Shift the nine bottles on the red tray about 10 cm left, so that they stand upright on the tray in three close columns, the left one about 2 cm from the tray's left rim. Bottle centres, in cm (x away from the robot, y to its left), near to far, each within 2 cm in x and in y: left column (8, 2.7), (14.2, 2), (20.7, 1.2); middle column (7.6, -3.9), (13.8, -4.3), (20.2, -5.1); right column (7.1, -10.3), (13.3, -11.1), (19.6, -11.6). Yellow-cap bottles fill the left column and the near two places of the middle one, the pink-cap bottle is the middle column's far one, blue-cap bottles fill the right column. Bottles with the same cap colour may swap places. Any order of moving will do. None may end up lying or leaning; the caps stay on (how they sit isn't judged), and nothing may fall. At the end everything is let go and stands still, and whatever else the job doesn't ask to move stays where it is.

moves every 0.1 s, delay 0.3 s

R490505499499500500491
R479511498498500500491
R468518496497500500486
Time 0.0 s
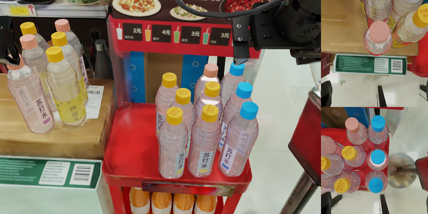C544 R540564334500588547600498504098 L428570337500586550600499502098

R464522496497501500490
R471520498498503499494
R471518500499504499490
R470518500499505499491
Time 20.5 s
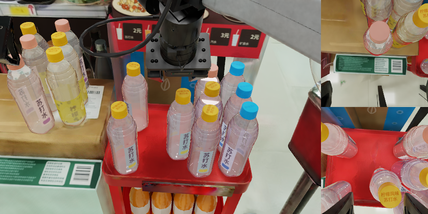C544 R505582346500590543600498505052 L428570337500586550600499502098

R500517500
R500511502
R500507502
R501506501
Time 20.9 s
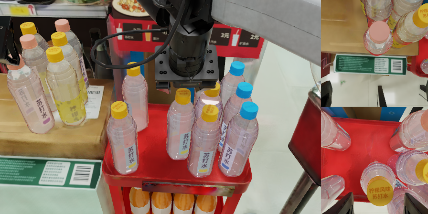C544 R508588344502592539600496505052 L428570337500586550600499502098

R502506501
R503508501
R503509501
R502508501
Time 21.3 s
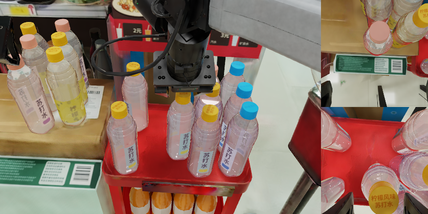C544 R507591345501592539600497505052 L428570337500586550600499502098

R502505500
R502502499
R503500499
R503500498
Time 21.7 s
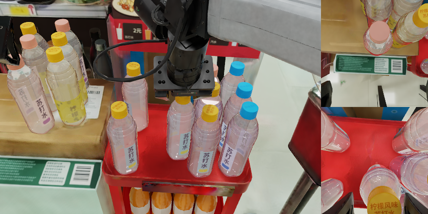C544 R507593346501592539600497505052 L428570337500586550600499502098

R503500498
R501499498
hold
hold
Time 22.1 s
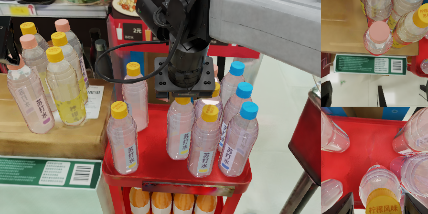C544 R508594346500592539600497506052 L428570337500586550600499502098

hold
hold
R501500500500500500465
R501500500500500500465
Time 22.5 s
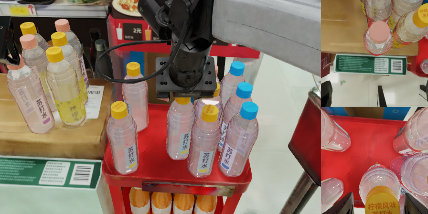C544 R508594345499592539600498506052 L428570337500586550600499502098

R500500500500500500481
R500500500500500500488
R500500500500500500488
R500500500500500500488
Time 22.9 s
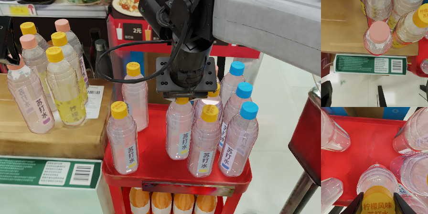C544 R508594345499592539600498506030 L428570337500586550600499502098

R499489504504500502490
R498478508507501503490
R492472510508501503490
R486466511508501503490
R474467514508501504490
R464475517507501503490
R455487517505502502490
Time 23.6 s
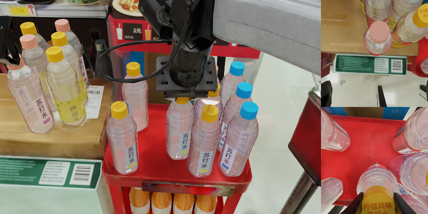C544 R508591345499592540600499506030 L428570337500586550600499502098

R452492515504502501490
R463490514505503501490
R465486514506504502490
R465484515506505501490
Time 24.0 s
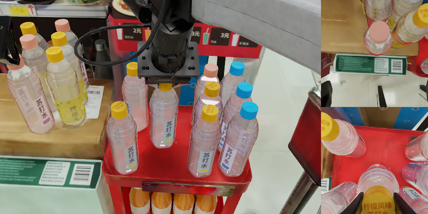C544 R496588349496591541600500509030 L428570337500586550600499502098

R470485514506505501490
R471490512506504501490
R476493509505504500490
R484499509505504500490
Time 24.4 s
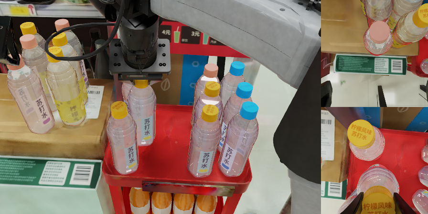C544 R486587351495591541600501508030 L428570337500586550600499502098

R489503509506503501490
R495504507506503501490
R498503506505503500490
R497496505505502501490
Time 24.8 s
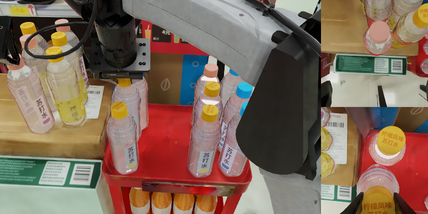C544 R479590352496591540600501507030 L428570337500586550600499502098

R497493506505502501490
R498495504504502501490
R499497503503502500490
R500499501502501499490
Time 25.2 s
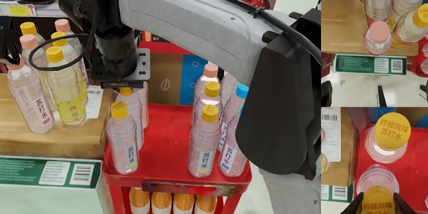C544 R480594352498592538600499507030 L428570337500586550600499502098

R500500501
hold
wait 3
R500500501501501499524
R500500501501501499524
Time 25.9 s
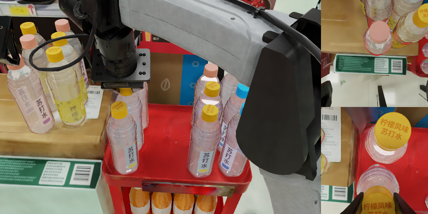C544 R480594351498592538600499507030 L428570337500586550600499502098

R500500501501501499517
hold
R499501499
R498501499
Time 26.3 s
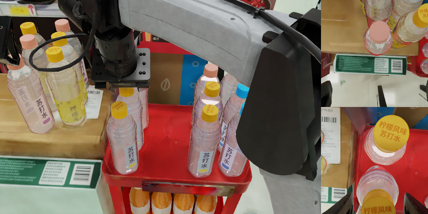C544 R480594352499592540600498506052 L428570337500586550600499502098

R499486498
R499471497
R503459495
R509459490497500499500
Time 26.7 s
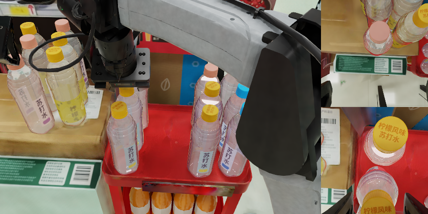C544 R480593352500592540600498506052 L428570337500586550600499502098

R526478481495500496500
R538495476493500494500
R543505475493500494500
R543499478497500498500
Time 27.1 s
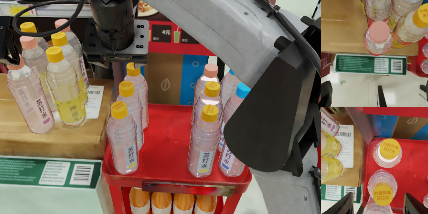C544 R479576352494589545600503506052 L428570337500586550600499502098

R543496482
R540499485
R537501486501498503500
R534503487501497503500
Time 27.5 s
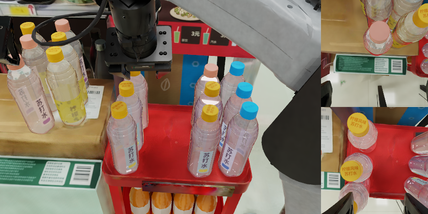C544 R493579343502592539600496504052 L428570337500586550600499502098

R533505487500497503500
R534505486500497503500
R534505486500497503500
R526504488500497503500
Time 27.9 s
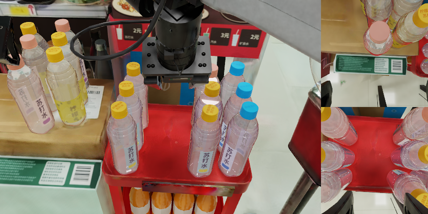C544 R507581337503592539600496504052 L428570337500586550600499502098

R520503491500497503500
R515503493500496502500
R510513497499497502500
R505518500499497502500
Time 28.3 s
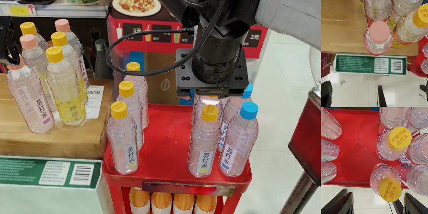C544 R517582333502592540600497503052 L428570337500586550600499502098

R499520503499497502500
R497517505500497502500
R496513505501498503500
R497508504501498503500
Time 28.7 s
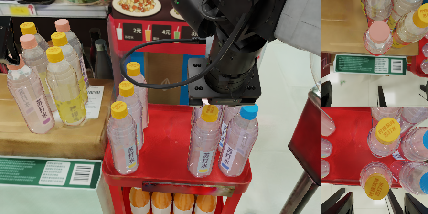C544 R521586332502592539600496504052 L428570337500586550600499502098

R498506504501499503500
R499505504501499503500
R500507503500499503500
R500508502
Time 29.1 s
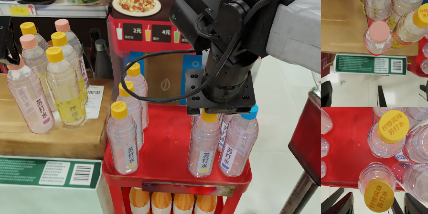C544 R520590332502592539600496505052 L428570337500586550600499502098

R499508502500498503500
R499505502500498503500
R499502501
hold
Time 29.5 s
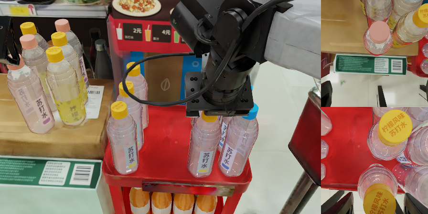C544 R520593333501592539600496505052 L428570337500586550600499502098

hold
hold
hold
hold
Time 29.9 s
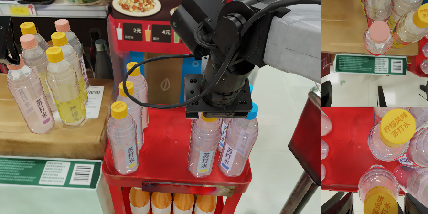C544 R520594334501592540600497505052 L428570337500586550600499502098

hold
hold
hold
hold
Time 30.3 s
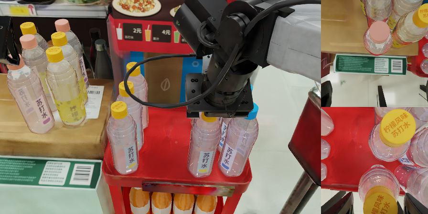C544 R520593334499592540600499506052 L428570337500586550600499502098

R500500501500500499465
R501500501500500499465
R501500501500500499481
R500500500500500500488
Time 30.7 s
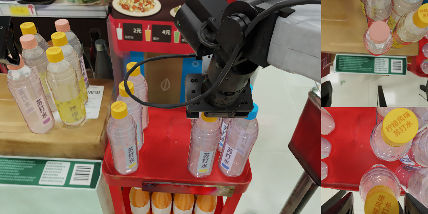C544 R520593333498592539600499506037 L428570337499586550600499502098

R500500500500500499488
R500500500500500500488
R499490505503501501490
R498480509507501502490
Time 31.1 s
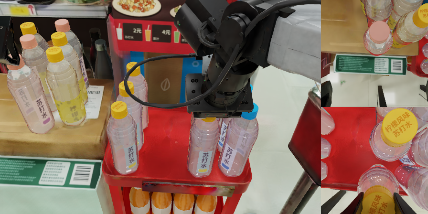C544 R520593333498592539600499506030 L428570337499586550600499502098

R491475509507501502490
R484470510508501503490
R470471512508501503490
R458478511507502503490
R466484509506503503490
R466487509505504503490
R465485509506505502490
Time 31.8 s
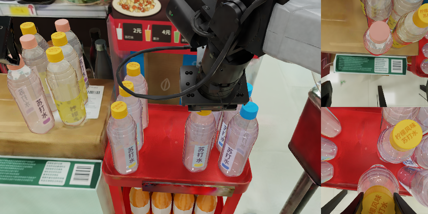C544 R514589334497591541600499509030 L428570337499586550600499502098

R463482511507505502490
R460485510508504504490
R468487508507505504490
R479487509507505503490
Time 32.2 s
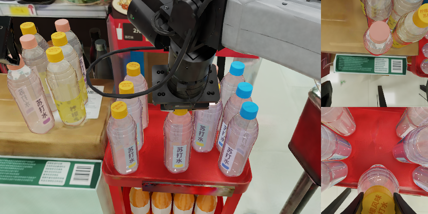C544 R502590335498592540600499509030 L428570337499586550600499502098

R487492510507505502490
R493496510507504502490
R495499510507504502490
R495499509507503502490
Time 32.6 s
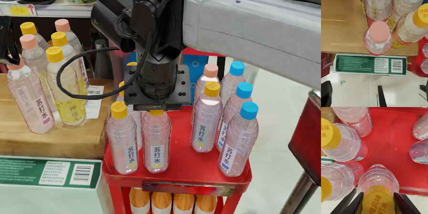C544 R495590334497592539600500508030 L428570337499586550600499502098

R497499506505502501490
R498497505504502500490
R499498503503502500490
R500499502502501500490
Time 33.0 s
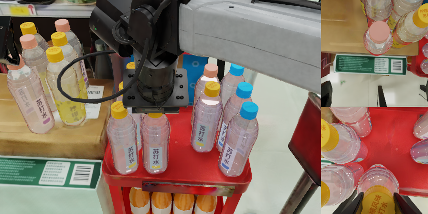C544 R495593335498592539600500507030 L428570337499586550600499502098

R501502500501501499490
R501501500500501499490
hold
hold
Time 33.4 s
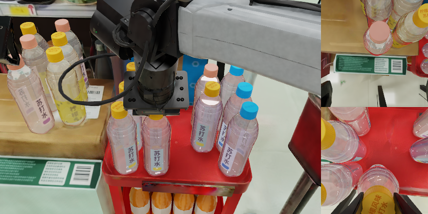C544 R495594334498592539600499507030 L428570337499586550600499502098

hold
hold
R500500500501501499524
R500500501501501499524
R500500501501501499517
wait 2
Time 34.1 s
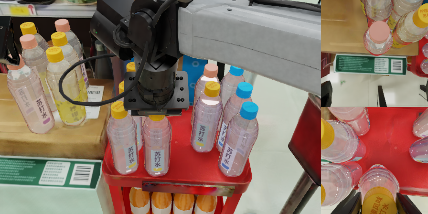C544 R496593335499592539600499506052 L428570337499586550600499502098

hold
R499486499
R499470498
R503457499
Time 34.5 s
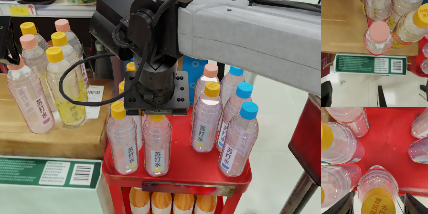C544 R496593335499592540600498506052 L428570337499586550600499502098

R510453498
R526470502497500498500
R539486508496500496500
R544498511495499496500
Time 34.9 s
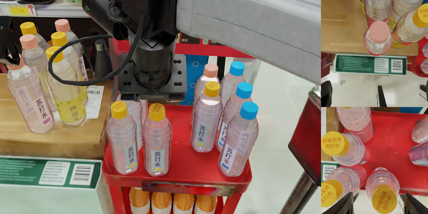C544 R494581336496590543600502506052 L428570337499586550600499502098

R542502513496498498500
R539505512498496500500
R534507511499495501500
R532507515500495502500
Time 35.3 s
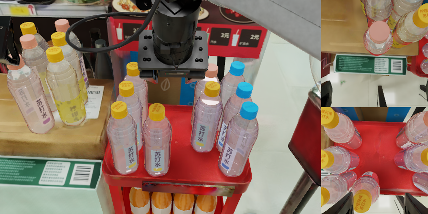C544 R505578341502591540600497502052 L428570337499586550600499502098

R530507518501494503500
R521504514501494504500
R516502511502494504500
R511500509502494504500
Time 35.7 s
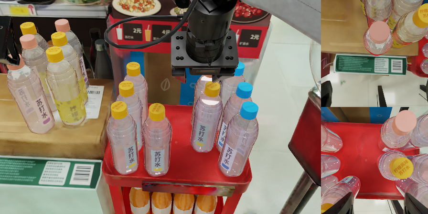C544 R518582346504592538600495501052 L428570337499586550600499502098

R507507507502495504500
R504513505502496503500
R499516503502496503500
R497512504503497504500
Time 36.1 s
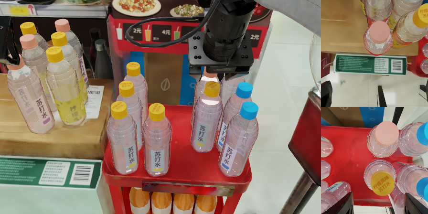C544 R524584350503593538600496503052 L428570337499586550600499502098

R497507505504497504500
R498501504504498504500
R498500503504498504500
R499501503503498504500
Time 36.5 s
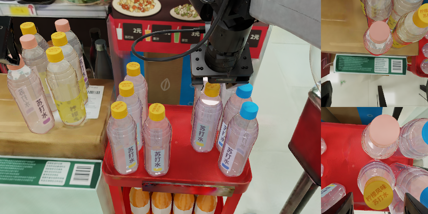C544 R524590350503593536600495504052 L428570337499586550600499502098

R499503502502498504500
R500504502502498504500
R500504502502498504500
R500503501502498503500
